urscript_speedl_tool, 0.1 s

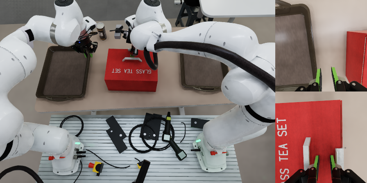R -40 802 609, -25 97 1, 5 0 100, 28. L -281 783 587, 0 100 0, 100 0 3, 25. Camera 959, -1 91 42, 100 1 0

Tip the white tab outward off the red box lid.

speedl(in_tool([-0.007, 0.088, 0.000, 0.00, 0.00, 0.00]), a=5) # right
rq_move(174) # right
speedl(in_tool([0.000, 0.000, 0.000, 0.00, 0.00, 0.00]), a=5) # left
rq_move(182) # left
